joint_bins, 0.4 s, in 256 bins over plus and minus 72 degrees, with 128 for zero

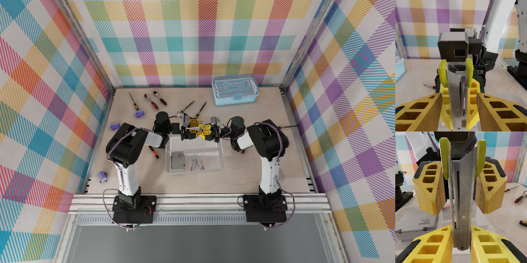R joints 23 118 43 74 -67 0, 318 -12 134, 1 100 -1, 100 -1 -3, 16. L joints -24 111 46 64 67 -1, 318 0 170, -1 -100 -1, -100 1 3, 38. Camera -162 6 950, 51 0 -86, 0 -100 -1

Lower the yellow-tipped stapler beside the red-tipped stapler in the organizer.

124 110 117 87 139 108 5 151 103 117 66 137 176 106
